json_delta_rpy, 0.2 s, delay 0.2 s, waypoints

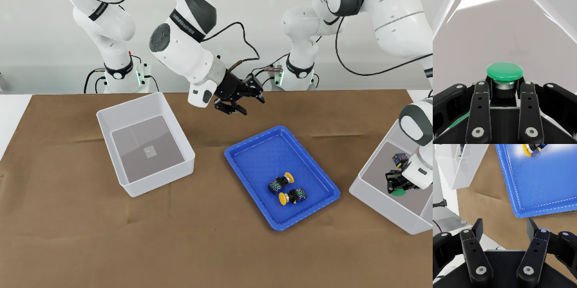R 463 114 241, -5 70 -71, 6 -71 -70, 64. L 643 588 28, -2 4 -100, -9 -100 -3, 31. Camera 1035 -26 874, -57 3 -82, 3 100 2

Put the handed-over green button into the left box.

{"right": {"rotation": {"roll": 0.5, "pitch": 0.3, "yaw": 0.1}}, "left": {"position": {"x": 0.0, "y": -5.4, "z": -8.1}, "rotation": {"roll": -2.6, "pitch": -0.6, "yaw": -0.5}, "grip": 0.66}}
